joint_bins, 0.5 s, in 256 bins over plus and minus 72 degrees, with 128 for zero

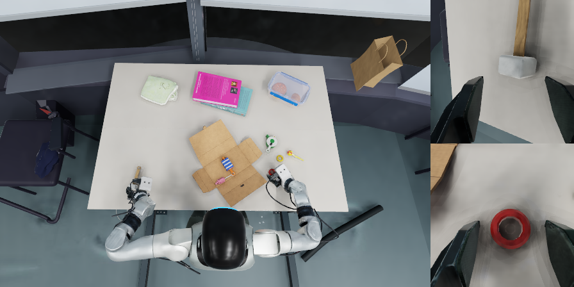R joints -11 -66 21 11 44 12 34, 292 -253 12, 59 44 -68, 59 -80 -1, 53. L joints 36 92 11 -28 -80 40 45, 191 383 51, 46 56 -69, -6 -76 -65, 53. Camera 57 32 1079, 33 -1 -94, 2 -100 1

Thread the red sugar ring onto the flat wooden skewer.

128 128 128 128 128 128 128 166 146 114 162 145 142 128 67 166
